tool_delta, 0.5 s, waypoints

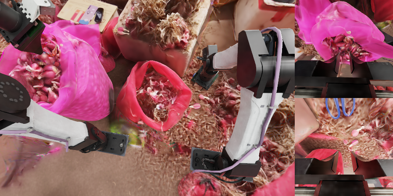R 224 725 269, 10 99 11, 77 -1 -64, 44. L -395 346 284, 6 98 21, 64 12 -76, 32. Camera 871, -8 96 27, 100 8 0

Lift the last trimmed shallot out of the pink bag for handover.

R500500500500500500499 L505503519491534501501
